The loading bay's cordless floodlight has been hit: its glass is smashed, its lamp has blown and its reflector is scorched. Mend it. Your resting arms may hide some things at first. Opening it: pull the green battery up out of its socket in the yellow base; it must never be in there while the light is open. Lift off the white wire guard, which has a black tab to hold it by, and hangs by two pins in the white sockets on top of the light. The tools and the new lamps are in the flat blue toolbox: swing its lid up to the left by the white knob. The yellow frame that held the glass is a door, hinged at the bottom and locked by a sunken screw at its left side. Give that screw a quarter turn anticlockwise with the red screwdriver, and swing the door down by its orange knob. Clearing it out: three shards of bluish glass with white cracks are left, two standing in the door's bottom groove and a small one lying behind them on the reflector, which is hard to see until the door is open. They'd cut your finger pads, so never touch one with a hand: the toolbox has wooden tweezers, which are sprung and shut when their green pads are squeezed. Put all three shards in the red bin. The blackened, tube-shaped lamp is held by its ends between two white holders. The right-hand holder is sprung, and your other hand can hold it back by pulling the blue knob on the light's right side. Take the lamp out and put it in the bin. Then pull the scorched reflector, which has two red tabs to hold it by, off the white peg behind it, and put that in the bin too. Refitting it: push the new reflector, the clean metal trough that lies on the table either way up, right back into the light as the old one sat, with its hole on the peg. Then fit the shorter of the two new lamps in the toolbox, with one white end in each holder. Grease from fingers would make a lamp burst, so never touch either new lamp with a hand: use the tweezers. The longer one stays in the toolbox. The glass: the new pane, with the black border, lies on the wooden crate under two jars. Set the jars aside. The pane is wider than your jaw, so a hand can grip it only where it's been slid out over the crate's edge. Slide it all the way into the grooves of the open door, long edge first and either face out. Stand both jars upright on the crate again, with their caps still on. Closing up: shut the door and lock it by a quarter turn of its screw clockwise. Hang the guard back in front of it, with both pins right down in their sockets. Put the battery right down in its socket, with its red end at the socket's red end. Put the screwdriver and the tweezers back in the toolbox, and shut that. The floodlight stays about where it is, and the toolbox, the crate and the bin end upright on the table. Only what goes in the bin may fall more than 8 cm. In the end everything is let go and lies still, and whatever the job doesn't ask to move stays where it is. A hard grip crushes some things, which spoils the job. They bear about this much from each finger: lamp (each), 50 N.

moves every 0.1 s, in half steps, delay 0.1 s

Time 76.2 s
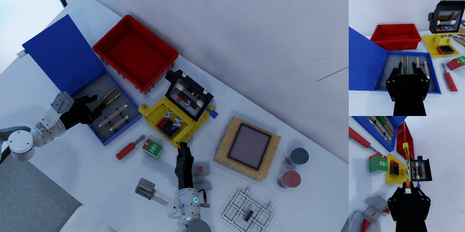C573 R504731298493534594529411534017e527683160 L438742335566541563569501428035e321689272

R500512498 L492504512
R500508498 L494500506
R502504498 L496498504
L498498502
hold
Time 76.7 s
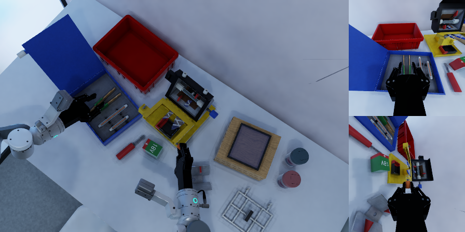C573 R504732297493534594529411534017e527684160 L437743337565541564569501428035e321689272

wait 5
L504516504498500500511
L508528506498500500511
L506524504498500500507
L506522502
L506522504
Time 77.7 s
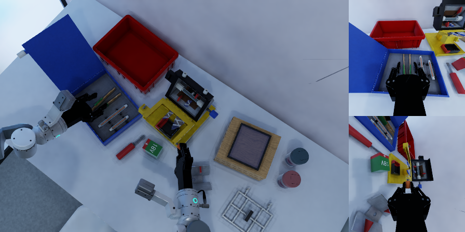C573 R504732297493534594529411534017e527684160 L438747338565542563570500428045e322691272

L506522502
L504514502
L504514502
L504514502
L504516502
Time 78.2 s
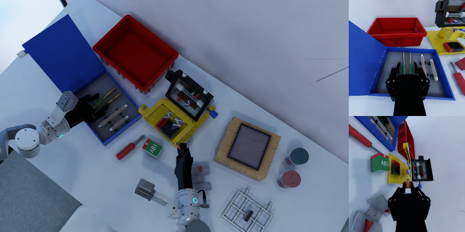C573 R504732297493534594529411534017e527684160 L439751338565542563570500428045e324693272

L504514502
L504510502
L504504500
hold
hold
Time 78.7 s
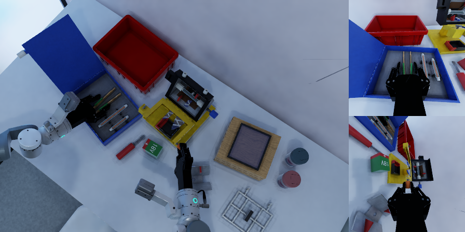C573 R504732297493534594529411534017e527684160 L439753339565542563570500428045e325695272

hold
L502502500502500500460
L502502500502500500460
L500502498500500500467
L500500500500500500482
L500500500500500500482
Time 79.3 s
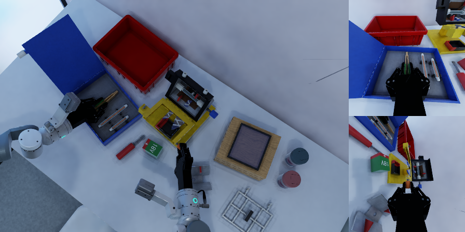C573 R504732297493534594529411534017e527684160 L439753339565541563569500428018e324694272

L500500500500500500482
L500478500
L500454500
L502426504
L502416504
L502444502
